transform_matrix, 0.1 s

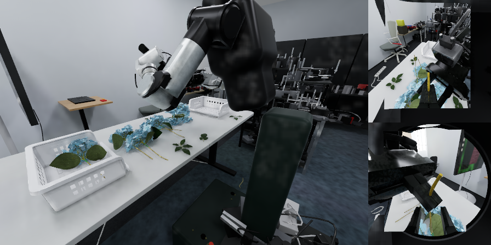R 366 39 332, 41 90 -16, 91 -41 0, 38. L 367 41 372, 30 -86 -42, -94 -33 2, 1. Camera -301 685 451, 62 -70 -37, -75 -66 0
right matrix: 0.068 0.911 0.408 0.366 0.142 -0.413 0.899 0.039 0.987 -0.003 -0.158 0.332; gripper: 0.038
left matrix: 0.154 -0.942 0.297 0.367 -0.387 -0.334 -0.860 0.041 0.909 0.017 -0.416 0.372; gripper: 0.001

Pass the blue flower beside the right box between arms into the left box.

right matrix: 0.069 0.909 0.411 0.357 0.147 -0.417 0.897 0.014 0.987 -0.001 -0.162 0.336; gripper: 0.040
left matrix: 0.189 -0.904 0.384 0.370 -0.359 -0.427 -0.830 0.077 0.914 0.019 -0.405 0.375; gripper: 0.000
